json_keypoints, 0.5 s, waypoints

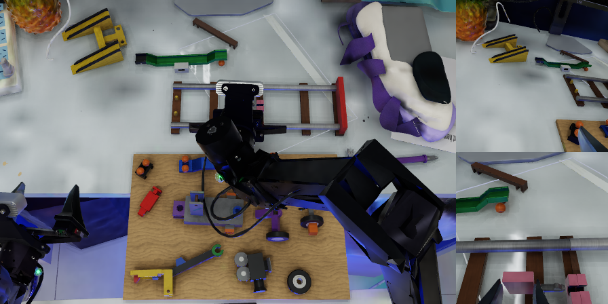R 421 -44 40, 90 -6 -43, -6 -100 1, 19. L 234 263 128, 96 -19 -19, -15 -96 22, 88. Camera -5 -2 855, 37 -2 -93, -4 -100 1
{"right": {"points": [312.9, -36.7, 92.1, 422.0, -24.3, 39.9, 419.6, -63.2, 40.1]}, "left": {"points": [118.9, 285.5, 151.6, 226.5, 210.6, 140.5, 242.3, 314.5, 116.3]}}

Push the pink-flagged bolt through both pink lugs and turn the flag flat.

{"right": {"points": [312.3, -37.0, 88.7, 420.4, -34.7, 35.8, 419.1, -54.6, 36.0]}}
